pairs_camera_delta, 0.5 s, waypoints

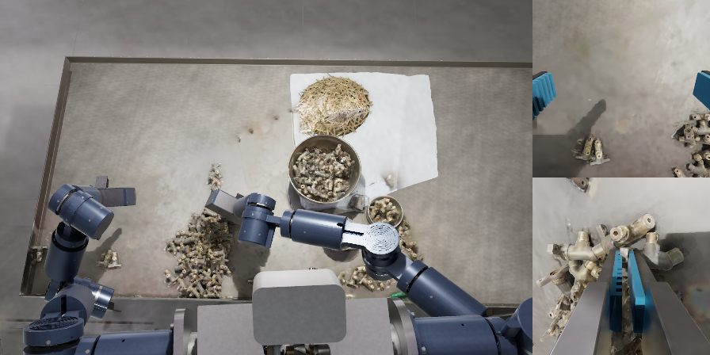R -117 111 1338, -35 18 92, 86 46 24, 5. L -397 54 1225, 1 3 100, 100 -6 -1, 92. Camera 1329, -1 -33 -94

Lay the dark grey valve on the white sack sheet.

R: position x=+2 y=-4 z=-9 rotation rx=+0.3 ry=-0.1 rz=-0.4 grip=-5 | L: position x=+0 y=+0 z=+0
